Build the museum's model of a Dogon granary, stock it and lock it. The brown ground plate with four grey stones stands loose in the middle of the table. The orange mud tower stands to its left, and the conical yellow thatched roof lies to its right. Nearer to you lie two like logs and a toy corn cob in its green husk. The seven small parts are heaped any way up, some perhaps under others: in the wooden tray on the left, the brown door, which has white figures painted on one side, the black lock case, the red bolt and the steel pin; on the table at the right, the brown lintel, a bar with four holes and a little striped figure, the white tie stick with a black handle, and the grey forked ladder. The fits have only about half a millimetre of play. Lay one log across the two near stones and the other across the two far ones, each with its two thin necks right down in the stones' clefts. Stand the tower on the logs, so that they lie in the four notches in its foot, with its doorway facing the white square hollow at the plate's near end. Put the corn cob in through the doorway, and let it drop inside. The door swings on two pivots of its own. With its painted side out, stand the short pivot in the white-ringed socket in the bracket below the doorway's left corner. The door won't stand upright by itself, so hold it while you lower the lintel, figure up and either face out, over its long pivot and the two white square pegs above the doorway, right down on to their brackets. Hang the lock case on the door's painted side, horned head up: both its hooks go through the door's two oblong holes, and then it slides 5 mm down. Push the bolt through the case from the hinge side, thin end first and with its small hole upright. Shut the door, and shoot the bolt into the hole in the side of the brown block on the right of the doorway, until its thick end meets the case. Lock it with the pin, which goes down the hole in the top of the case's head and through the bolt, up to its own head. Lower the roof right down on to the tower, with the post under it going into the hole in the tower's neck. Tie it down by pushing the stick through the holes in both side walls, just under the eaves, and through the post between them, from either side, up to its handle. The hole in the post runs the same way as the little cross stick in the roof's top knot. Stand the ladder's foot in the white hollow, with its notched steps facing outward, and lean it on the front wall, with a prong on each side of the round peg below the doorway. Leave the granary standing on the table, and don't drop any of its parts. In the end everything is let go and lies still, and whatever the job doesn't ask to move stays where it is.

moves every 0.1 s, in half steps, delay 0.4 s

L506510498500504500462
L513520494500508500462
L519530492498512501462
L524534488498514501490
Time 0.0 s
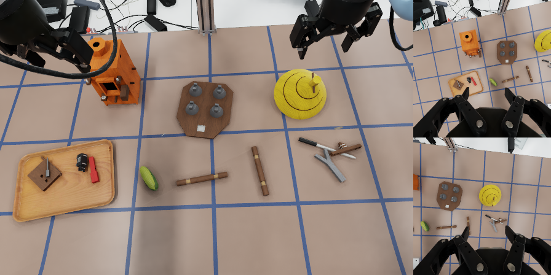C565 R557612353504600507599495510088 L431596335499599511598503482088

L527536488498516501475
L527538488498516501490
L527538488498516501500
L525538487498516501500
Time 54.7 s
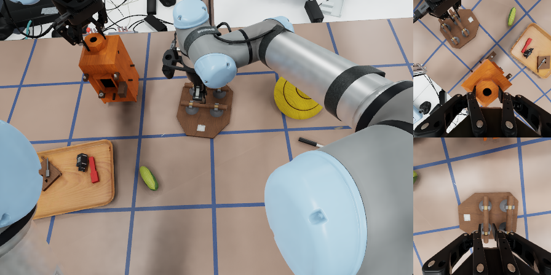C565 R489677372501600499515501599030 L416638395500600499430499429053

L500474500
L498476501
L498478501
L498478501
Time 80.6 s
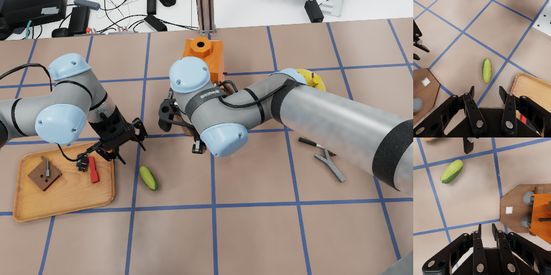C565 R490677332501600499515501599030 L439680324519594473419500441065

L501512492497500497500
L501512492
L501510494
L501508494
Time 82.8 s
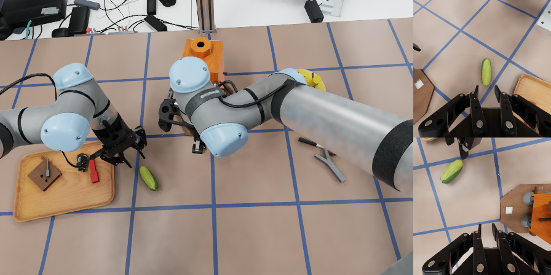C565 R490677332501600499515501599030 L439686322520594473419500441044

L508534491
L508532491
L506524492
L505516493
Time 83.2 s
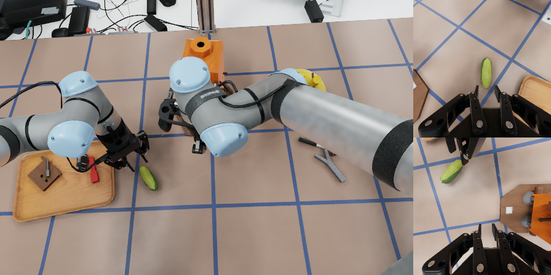C565 R490677332501600499515501599030 L440691320520594473419500441044

L503508497
L502504499
L502502499500500500460
L500500500500500500460
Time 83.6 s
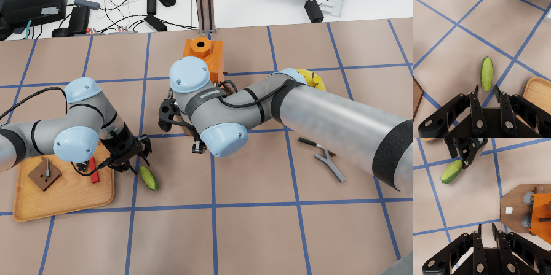C565 R490677332501600499515501599030 L441695319520594473419500441044

L500500500500500500460
hold
L500498500500500500468
L500498500498500501477
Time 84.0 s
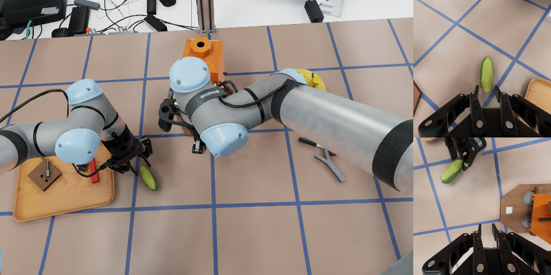C565 R490677332501600499515501599030 L441696319520594473419500441044

L500498500498500501477
L500498500500500500477
hold
hold
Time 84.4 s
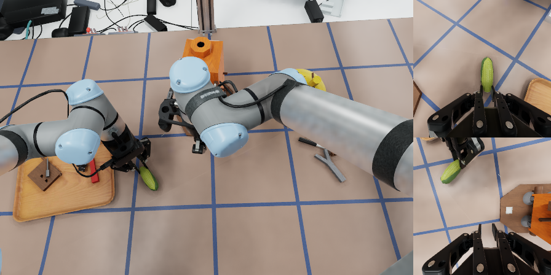C565 R490677332501600499515501599030 L441696319520594473419500441023

hold
hold
L498474501
L498450501
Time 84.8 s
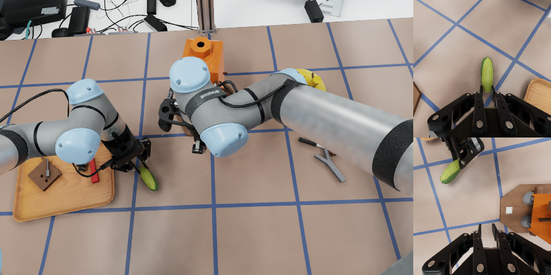C565 R490677332501600499515501599030 L441695319520594472419500441023

L500426500
L500410503
L501426502
L500448500
L500468500
L500484500
L500492500
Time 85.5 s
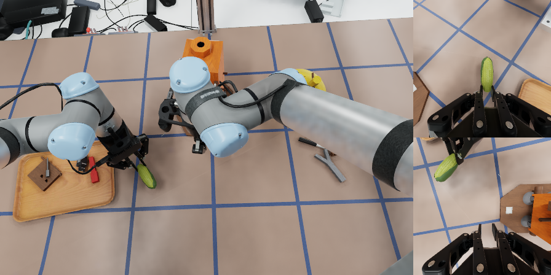C565 R490677332501600499515501599030 L441688319520594473419500441023

L501496502
hold
hold
hold
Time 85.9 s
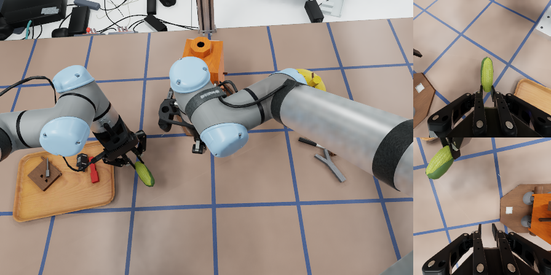C565 R490677332501600499515501599030 L441683319520594473419500441023

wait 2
R513500500 L503498500500496503490
R524500501 L506498501501492504490
R537500500 L510496502501488507490
R543498501 L511494504502484509490
R547498500 L511494504503482510490
R550498500 L513494503503482510490
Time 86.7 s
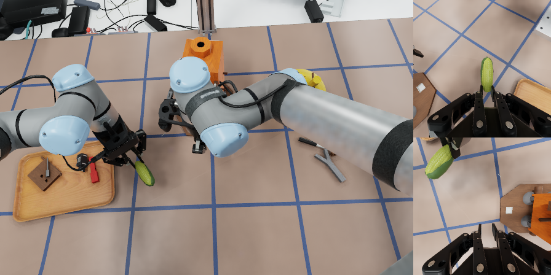C565 R490678332501600499515501599030 L442683319520594473420500440023

R545498501 L510496502502484509490
R545498501 L510496502502484509490
R545498501 L510496502502484509490
R547498500500498500500 L511496501502484509490
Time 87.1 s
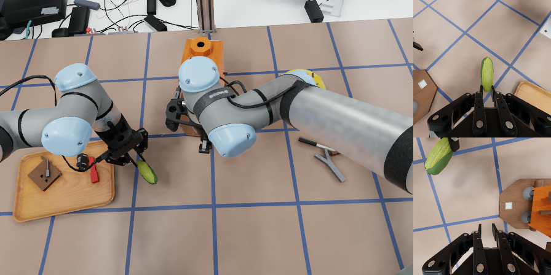C565 R495678332501600499515501599030 L443682320519595475424498436023

R548498499 L511496501502482509490
R550498500 L511494501502482509490
R550500500 L511494501502482509490
R545500501 L510496502504484507490
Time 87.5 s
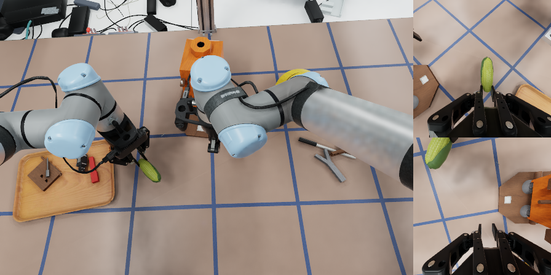C565 R500677332501600499515501599030 L444681320517596477428496430023

R545500501 L510496502504484507490
R545500501 L510496502504484507490
R547498500 L513496503504482507490
R548498499 L513494503504482507490
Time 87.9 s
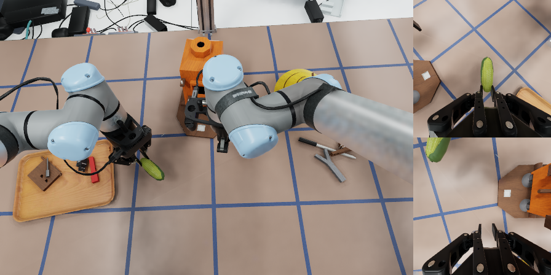C565 R506677332501600499514501599030 L446681321515597479434494425023

R548498499 L513494503504482507490
R550498500 L513494503504482507490
R544500500 L510496502504482507490
R545500501 L510496502505482506490
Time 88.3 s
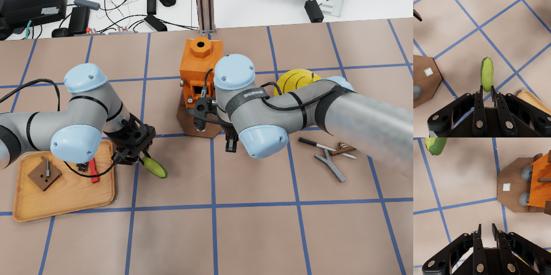C565 R512677332501600499514501599030 L447680321514597482439494421023

R545500501 L510496502505482506490
R547500500 L510496502505482506490
R548498499 L511496504505482506490
R550498500 L511496504505482506490
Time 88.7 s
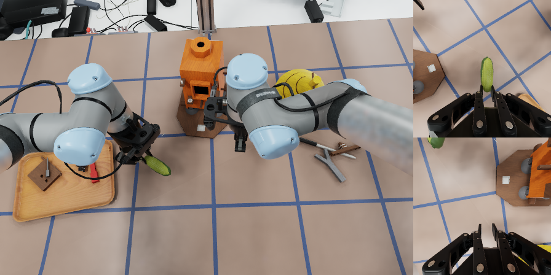C565 R517677332501600499514501599030 L449679322512598484446493416023

R550498500 L511494504505482506490
R544500500 L510496502504482505490
R544500500 L510496502504482505490
R544500500 L510496502504482505490
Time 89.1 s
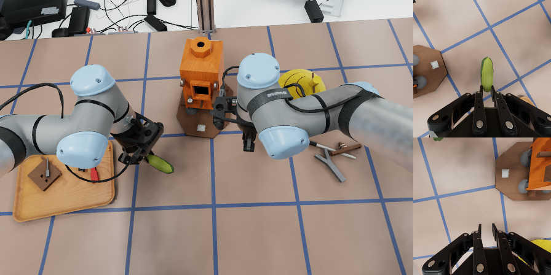C565 R523677332501600499514501599030 L450679322511599487452494412023

R547498500 L511496504504482505490
R550498500503502500500 L511494504504482505490
R550498500 L511494504504482505490
R550498500 L511494504505480503490
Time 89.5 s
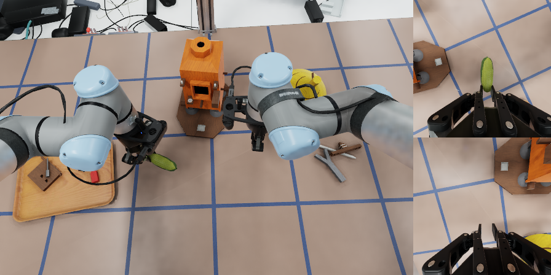C565 R529677332501600499514501599030 L452678323510599490459495409023

R545500501 L510496502505482503490
R534500500 L518492506509472505490
R523500499 L525490508511462507490
R513500500 L522490508509466505490
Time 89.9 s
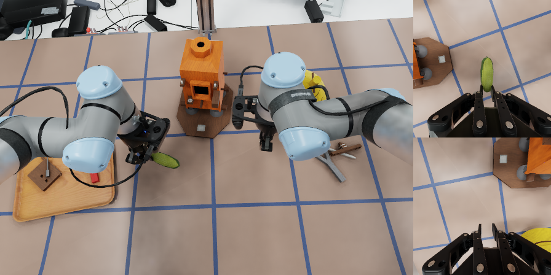C565 R534677332501600499515500599030 L453677324509599492466496406023

R506500501 L526488509512458505490
R503500500 L530486511514452504490
L523490509511462504490
L527488511513456503490
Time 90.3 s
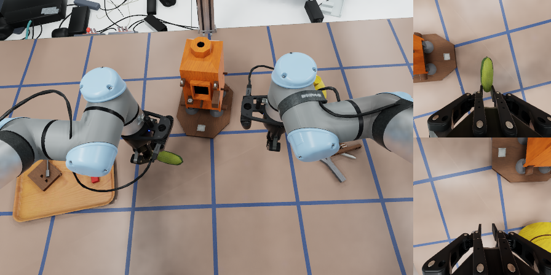C565 R539677332501600500515500599030 L455676324507600497477498403023

L529486513514452501490
L533484514517446499490
L536482515519442497490
L538482515519438495490
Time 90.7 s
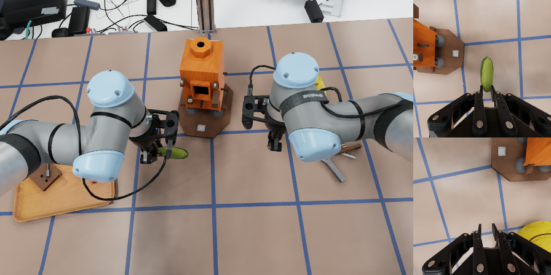C565 R539677332501600500515500599030 L459675326506600503495503400023

L538480515520438493490
L538480515519436492490
L540480516519436489490
L540480516520438486490
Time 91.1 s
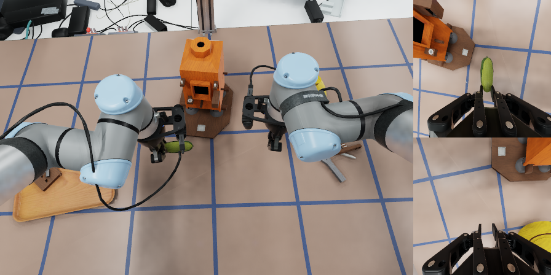C565 R539677332501600500515500599030 L462673328504599510516510402023

L540482516520438486490
L538482515520438483490
L538484515519438482490
L539484512519438479490
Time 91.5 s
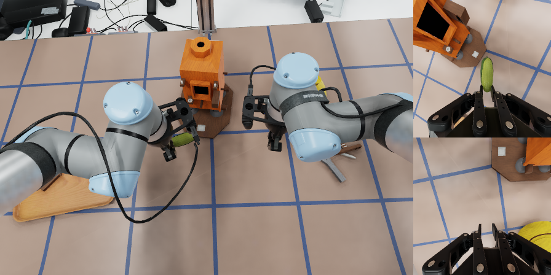C565 R539677332501600500515500599030 L467670330504598520541516410023

L539486512518440477490
L539486512518440475490
L536486512518440475490
L536486512517442473490
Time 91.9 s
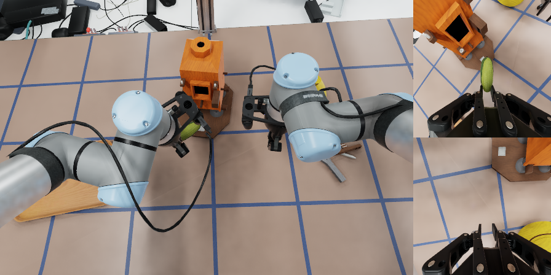C565 R539677332501600500515500599030 L472667332504596529564520426023

L536486512515442472490
L526490509512456477490
L525492508512458477490
L523494509510462478490
